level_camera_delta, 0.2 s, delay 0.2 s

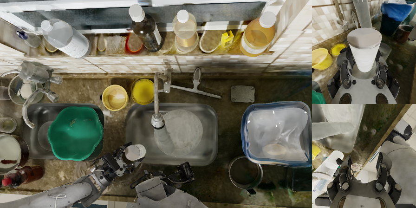R -149 1100 -192, 0 100 1, 40 0 -92, 75. L -260 1133 -78, 77 15 62, 63 -1 -78, 62. Camera 1290, -16 98 9, 99 16 0

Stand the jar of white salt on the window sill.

R500500500500500500501 L493455540503490498460
